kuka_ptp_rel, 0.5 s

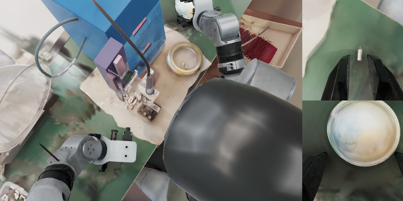R joints -12 -10 -48 -15 12 74 -4, 217 -377 12, 48 -43 -76, -67 -74 -1, 82. L joints -95 45 -130 4 -20 -24 -39, 164 81 12, -39 -22 -89, -49 87 0, 20. Camera 98 51 718, 11 -18 -98, -85 -53 0

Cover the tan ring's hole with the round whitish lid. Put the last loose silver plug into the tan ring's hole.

R: PTP_REL {A1 -1.78, A2 -1.89, A3 0.04, A4 4.29, A5 -0.23, A6 -1.73, A7 0.17}
L: PTP_REL {A1 1.38, A2 0.92, A3 2.29, A4 -0.10, A5 0.94, A6 0.54, A7 -1.54}
L: GRIP(20.0)
